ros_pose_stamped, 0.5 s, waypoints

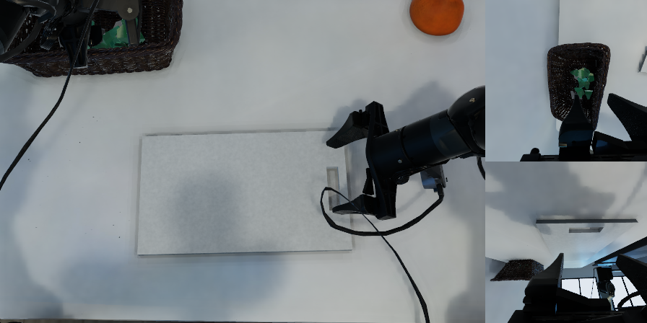R 252 -111 76, -6 65 -76, -100 -5 4, 95. L 445 234 192, 44 -5 -90, -89 -11 -43, 54. Camera 4 -4 851, 32 4 -95, 3 -100 -3
right_pose: {position: {x: 0.2518, y: -0.1105, z: 0.0759}, orientation: {x: -0.673, y: 0.653, z: 0.265, w: 0.227}}
right_gripper: {position: 0.0950}
left_pose: {position: {x: 0.4454, y: 0.2343, z: 0.1924}, orientation: {x: -0.722, y: 0.653, z: -0.186, w: 0.131}}
left_gripper: {position: 0.0535}

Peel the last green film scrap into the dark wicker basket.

right_pose: {position: {x: 0.2552, y: -0.1105, z: 0.0794}, orientation: {x: -0.679, y: 0.644, z: 0.260, w: 0.237}}
right_gripper: {position: 0.0946}
left_pose: {position: {x: 0.4390, y: 0.2340, z: 0.1880}, orientation: {x: -0.724, y: 0.656, z: -0.174, w: 0.124}}
left_gripper: {position: 0.0534}
